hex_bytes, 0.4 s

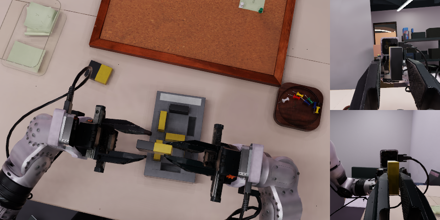R 11 594 87, -91 -40 15, 18 -4 98, 12. L -33 596 98, 87 -46 -18, -18 5 -98, 28. Camera 844, 0 97 24, 100 0 0

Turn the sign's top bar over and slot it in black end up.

8018117FC7E88047FBFFF8088098047D0805802FCC
